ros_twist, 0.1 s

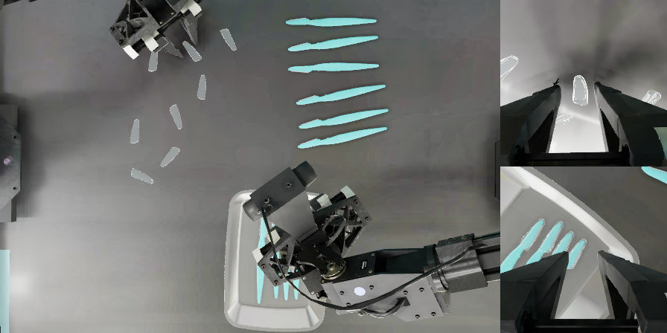R -69 -60 100, 30 18 -94, 59 -81 4, 18. L 194 117 15, -30 -26 -92, 64 -77 1, 25. Camera -12 -9 870, 1 2 -100, 1 -100 -2

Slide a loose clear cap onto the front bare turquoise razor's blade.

right_twist: {linear: {x: 0.064, y: -0.041, z: 0.001}, angular: {x: 0.00, y: 0.01, z: 0.72}}
right_gripper: {position: 0.018}
left_twist: {linear: {x: 0.002, y: -0.005, z: 0.002}, angular: {x: -0.05, y: 0.02, z: 0.00}}
left_gripper: {position: 0.018}
